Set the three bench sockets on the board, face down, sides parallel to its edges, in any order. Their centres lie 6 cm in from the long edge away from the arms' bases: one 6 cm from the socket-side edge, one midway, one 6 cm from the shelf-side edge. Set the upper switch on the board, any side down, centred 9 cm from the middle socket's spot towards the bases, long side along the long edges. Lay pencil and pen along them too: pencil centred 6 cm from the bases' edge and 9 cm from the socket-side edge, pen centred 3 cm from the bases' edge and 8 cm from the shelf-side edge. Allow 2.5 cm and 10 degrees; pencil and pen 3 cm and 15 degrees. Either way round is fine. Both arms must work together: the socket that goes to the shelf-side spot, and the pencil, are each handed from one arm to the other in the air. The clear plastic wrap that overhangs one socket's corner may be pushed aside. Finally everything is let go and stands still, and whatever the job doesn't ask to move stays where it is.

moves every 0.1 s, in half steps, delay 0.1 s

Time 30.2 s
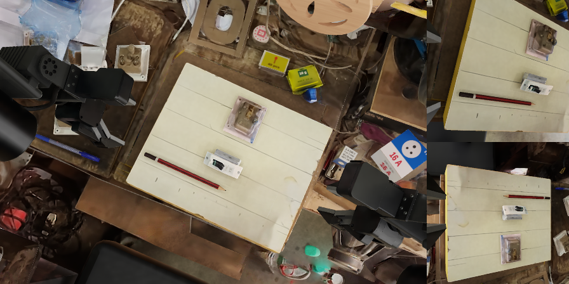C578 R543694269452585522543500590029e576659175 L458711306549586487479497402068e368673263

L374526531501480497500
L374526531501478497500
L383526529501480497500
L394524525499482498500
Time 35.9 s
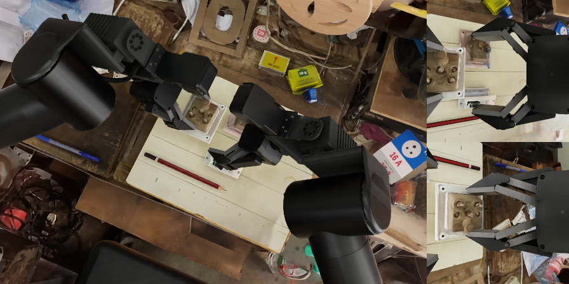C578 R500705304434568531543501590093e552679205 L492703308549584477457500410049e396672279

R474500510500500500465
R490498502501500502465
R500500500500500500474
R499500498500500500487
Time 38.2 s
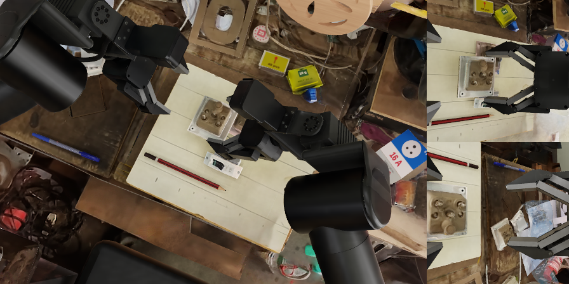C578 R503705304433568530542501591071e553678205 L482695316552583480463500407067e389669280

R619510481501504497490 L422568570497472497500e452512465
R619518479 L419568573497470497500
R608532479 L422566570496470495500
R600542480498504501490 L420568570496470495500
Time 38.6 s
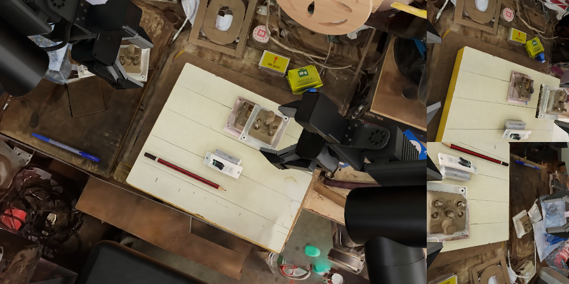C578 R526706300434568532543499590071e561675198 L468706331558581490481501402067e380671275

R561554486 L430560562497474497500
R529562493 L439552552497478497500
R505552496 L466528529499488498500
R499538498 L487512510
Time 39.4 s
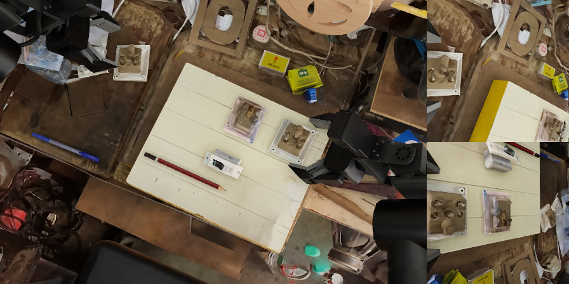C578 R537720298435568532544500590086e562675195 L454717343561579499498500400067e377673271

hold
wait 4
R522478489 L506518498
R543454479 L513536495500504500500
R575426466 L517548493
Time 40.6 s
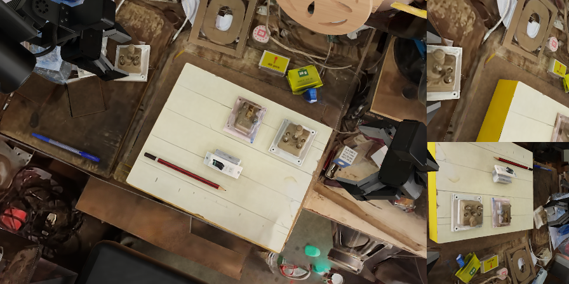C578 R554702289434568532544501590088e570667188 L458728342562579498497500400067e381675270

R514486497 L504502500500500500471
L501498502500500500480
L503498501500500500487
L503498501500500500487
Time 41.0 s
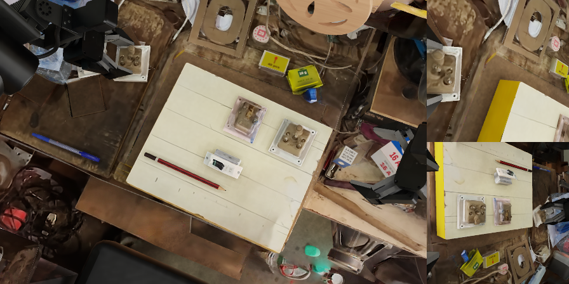C578 R557699288435569532545500590088e572665187 L458729342562579498497500400053e382676270

L502498499500500500487
L500470500
L500440500
L500422504
L500420506
L501450504
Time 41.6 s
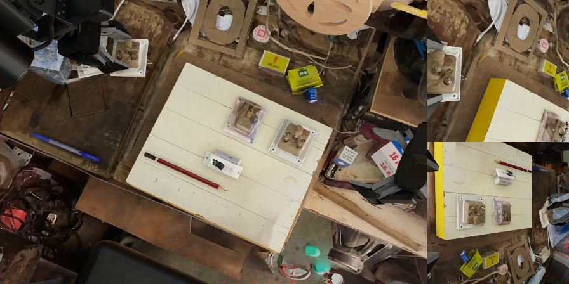C578 R557699288435568532544500590088e572665187 L458719342561579497497499400053e380674271

L501480504
hold
hold
L530492477500512500490
L562486456500522500490
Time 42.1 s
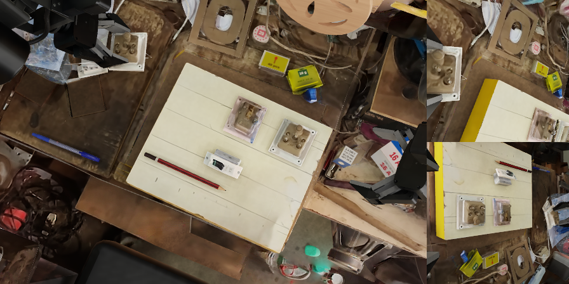C578 R557699288435568532544500590088e572665187 L459715342561579497496499400053e380673273

L596476438502532499490
L610472430502536499490
L618472427501538497490
L618472427501538497490
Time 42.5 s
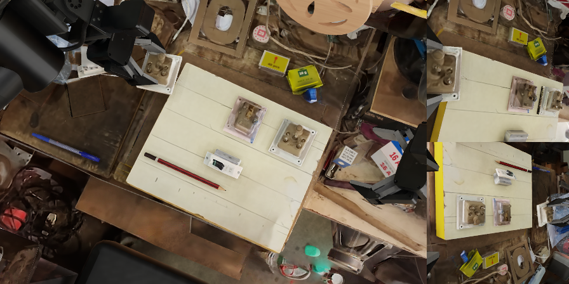C578 R557699288435568532544500590088e572665187 L477711329559579484475499403053e387673276

L586506446500528500490
L558536466500520500490
L525548486500508500490
L510538494e516516487
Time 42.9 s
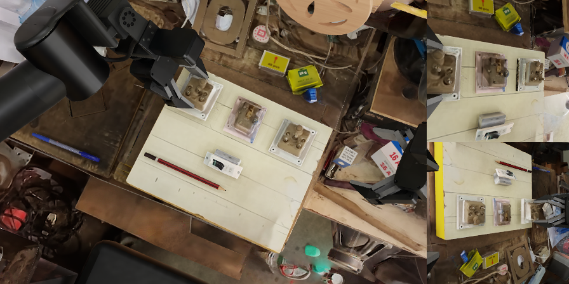C578 R557699288435568532544500590089e572665187 L492714320556579474458500409053e397674278

L499522498500500500518e508512488
L500510496498500501518
L500502500498500501514
L499500498
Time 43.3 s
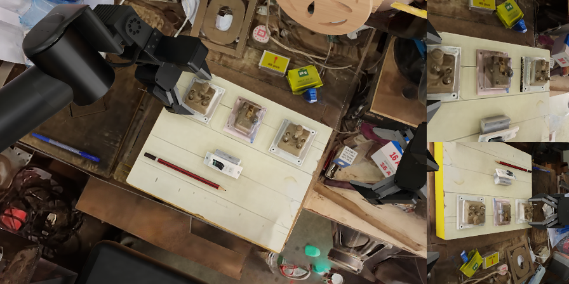C578 R557699288435568532544500590089e572665187 L493718320556579474458500409067e399675277

hold
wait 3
L486478508
L471458514
L437450514503498501463
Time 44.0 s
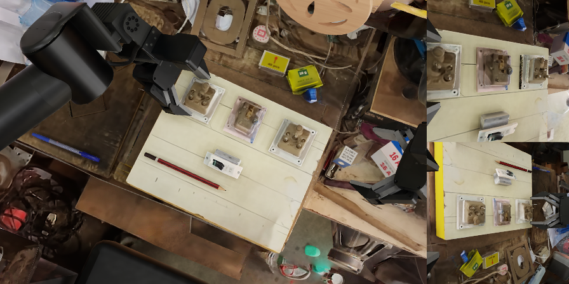C578 R557699288435568532544500590089e572665187 L491715320555579473457499410069e397675277

L410454506503498503463
L390490483504496505474
L385518466503496507492
L380536453501496508500
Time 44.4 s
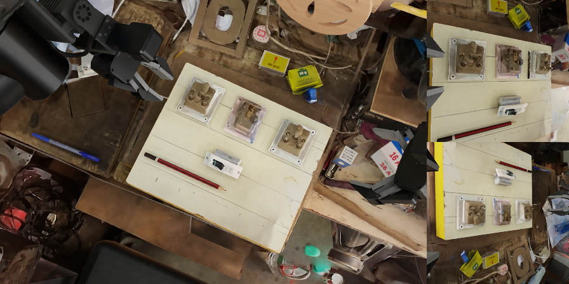C578 R557699288435568532544500590089e572665187 L474708319555580476459501409034e383672274

L382534457501496508500
L378534454501498508500
L380534453501498508500
L378534454501496508500
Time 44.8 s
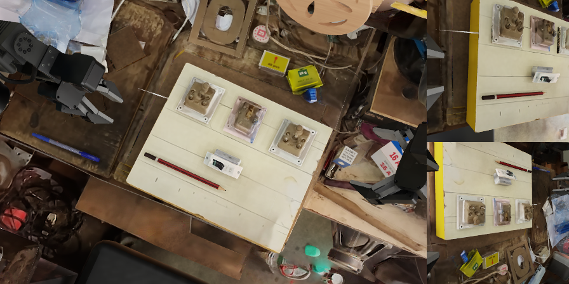C578 R557699288435568532544500590089e572665187 L452713311552582478460501408033e363668262

L379534451501496508500
L389532454499496509500e433458428
L401530456499498509500e449466432
L441520472498498505500
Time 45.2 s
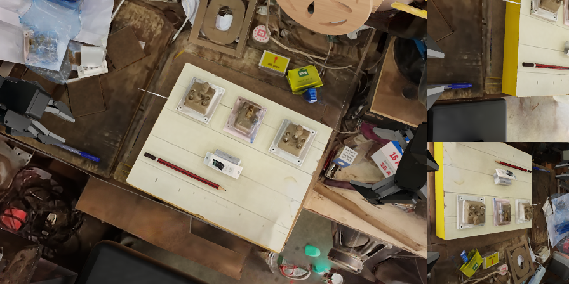C578 R557699288435568532544500590089e572665187 L430717303550585481462501407033e348660250

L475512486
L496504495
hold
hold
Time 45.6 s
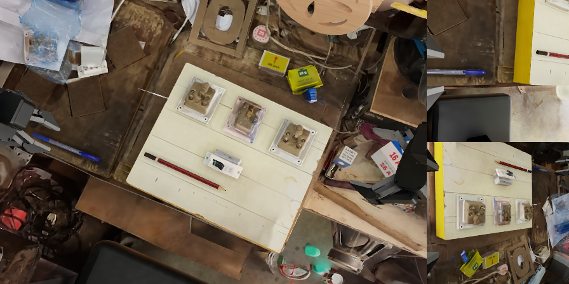C578 R557699288435568532544500590089e572665187 L425719301548585481463500407033e345658246

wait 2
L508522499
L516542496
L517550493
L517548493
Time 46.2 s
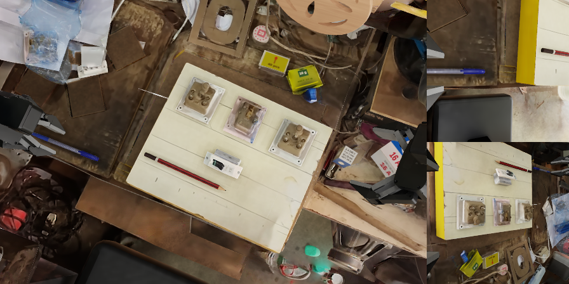C578 R557699288435568532544500590089e572665187 L427725300548586481463500407033e346660246

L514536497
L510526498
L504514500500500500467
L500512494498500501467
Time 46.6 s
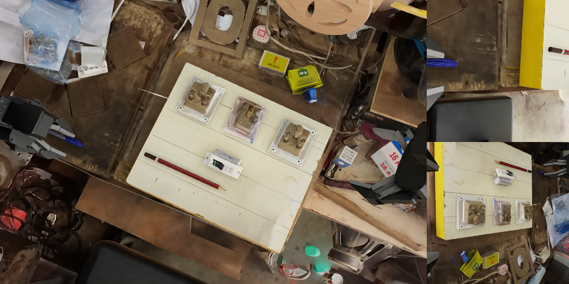C578 R557699288435568532544500590089e572665187 L429730300548586482463501407028e348663246

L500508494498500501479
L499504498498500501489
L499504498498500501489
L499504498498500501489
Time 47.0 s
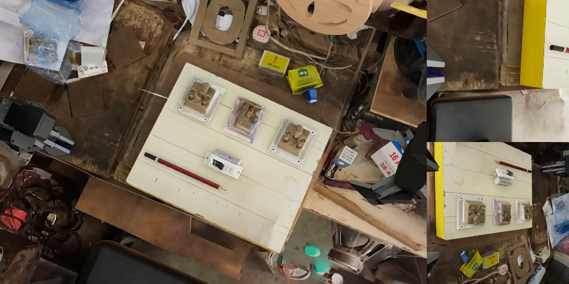C578 R557699288435568532544500590089e572665187 L429731300548586481463500407012e349663246

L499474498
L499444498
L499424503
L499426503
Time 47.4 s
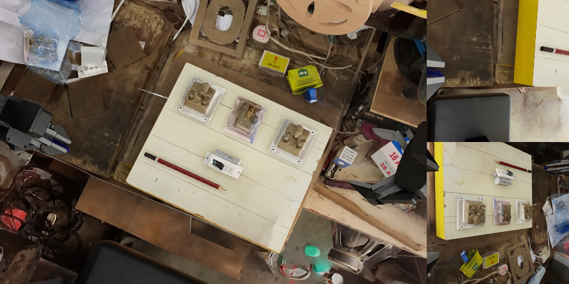C578 R557699288435568532544500590089e572665187 L429724299548585480463499407012e347661246

L501456502
L501482502e500502496
Le502506495
L503496501
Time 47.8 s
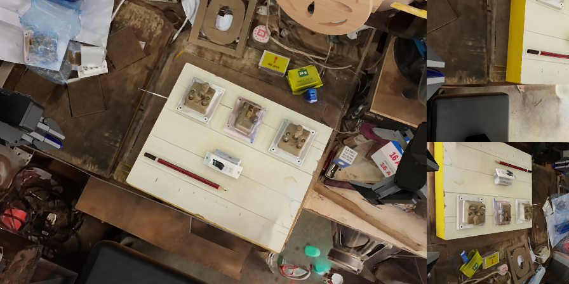C578 R557699288435568532544500590089e572665187 L429717299548586480463499407012e346659247

hold
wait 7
L540498482500498500490
L579496466
L612490451501500497490
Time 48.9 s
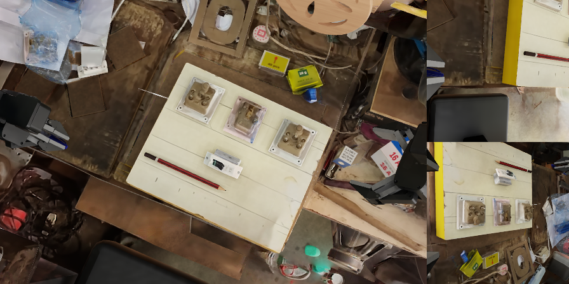C578 R557699288435568532544500590089e572665187 L433717297547586481464499407012e348661248

L620488455501498497490
L626486450500498496490
L626486450
L628484449501500497490
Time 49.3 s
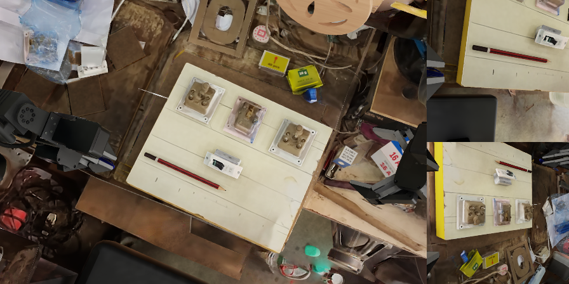C578 R557699288435568532544500590089e572665187 L456716288548586482468498405012e360671254

L626484450501500497490
L627484447500500496490e617546535
L626486448
L625490446499500498490
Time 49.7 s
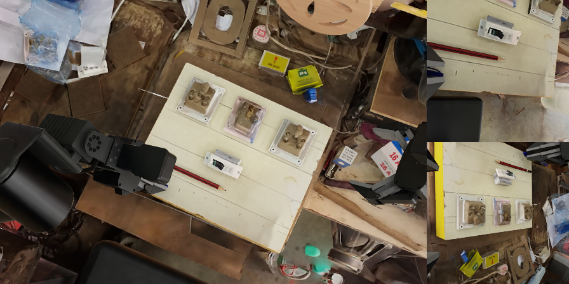C578 R557699288435568532544500590089e572665187 L479714278549586484470499405012e381681261

L624488449
L624488449501498497490
L622490449e634510490
L619492448500498500490
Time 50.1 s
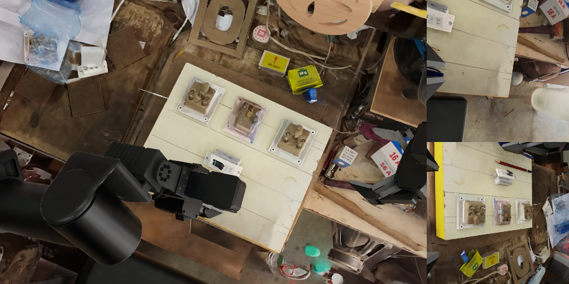C578 R557699288435568532544500590089e572665187 L504712269550585485473499404012e406684264

L618494445
L593516457
L565540468500500500490
L528546483
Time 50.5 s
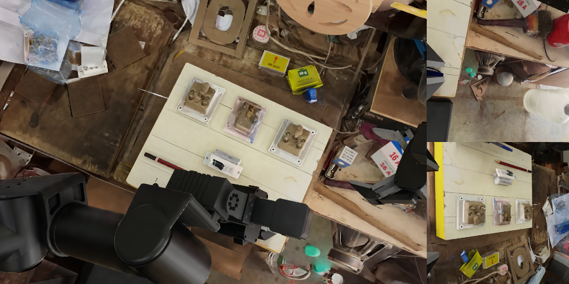C578 R557699288435568532544500590089e572665187 L524713261551585486473500404012e427686258

L507538486
L499522496498498501522
L497512497498498501522
L498504501500500500519
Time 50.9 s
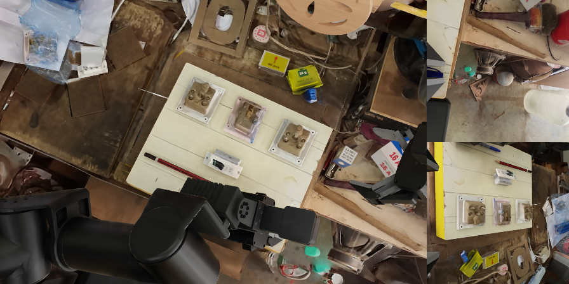C578 R557699288435568532544500590089e572665187 L526719259550585486474500403021e428688252

L499502498500500500506
hold
hold
hold
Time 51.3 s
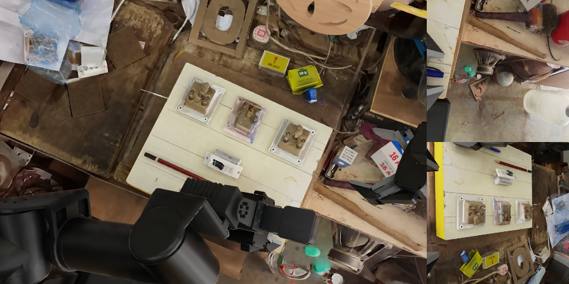C578 R557699288435568532544500590089e572665187 L526719259551585486474499403033e427687253

L485480506
L471458509
L448442536502500499540
L427438555502502499540
L414444575504500499536
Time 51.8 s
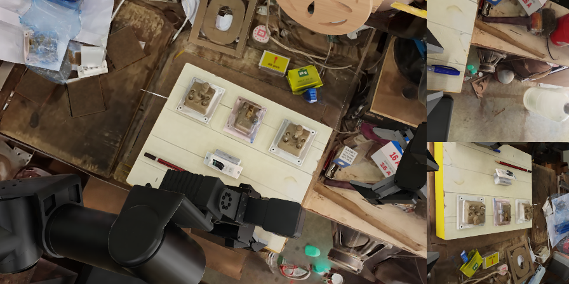C578 R557699288435568532544500590089e572665187 L518711262550585484474498404054e423685259

L411450579502498499517
L409452579503498501507
L409452579
L409452579
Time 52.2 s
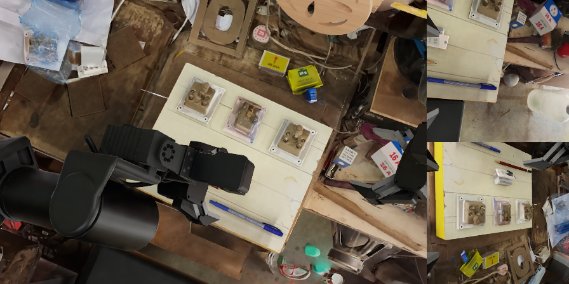C578 R557699288435568532544500590089e572665187 L500701276550585484473498404080e408681270

L409452579
L419456571
L426464562
L458480534e455476511
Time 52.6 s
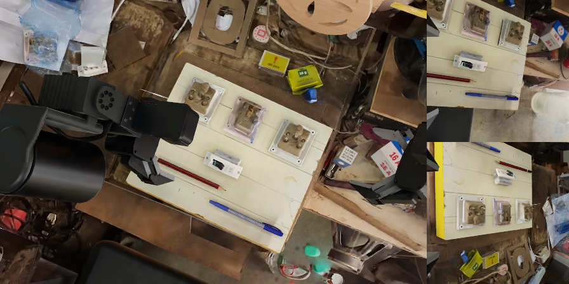C578 R557699288435568532544500590089e572665187 L484692290550585485473499404080e394676275

L485494512e478484511
L497496503
hold
hold
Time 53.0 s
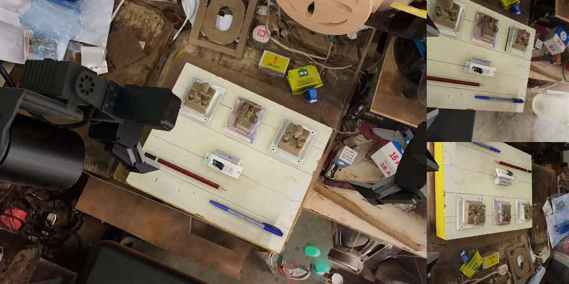C578 R557699288435568532544500590089e572665187 L480690292550585486474499403080e389673276

hold
hold
hold
hold
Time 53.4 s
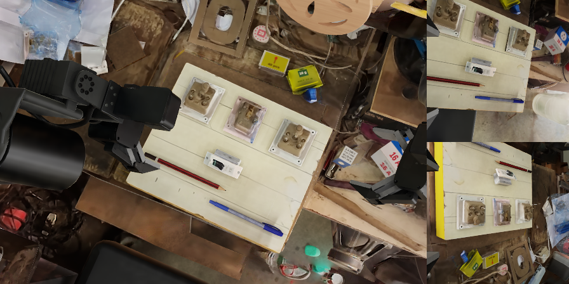C578 R557699288435568532544500590089e572665187 L480690292550585486474499403080e389673276

hold
hold
hold
hold
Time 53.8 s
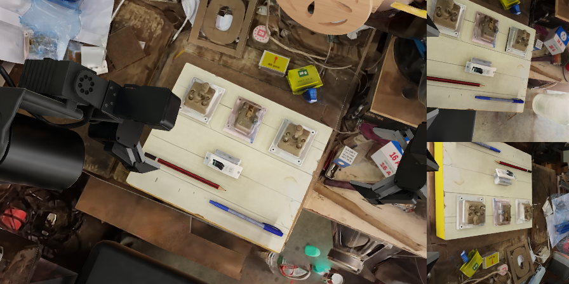C578 R557699288435568532544500590089e572665187 L480690293550585486474499403080e389673276

hold
hold
hold
hold
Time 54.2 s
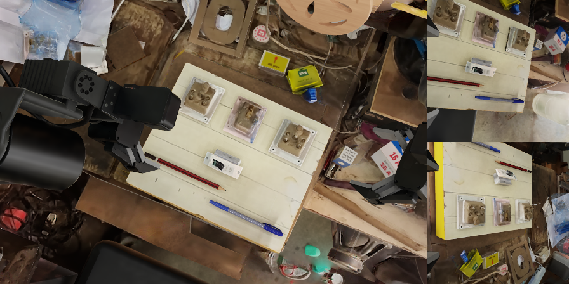C578 R557699288435568532544500590089e572665187 L480690293550585486474499403080e389673276

done
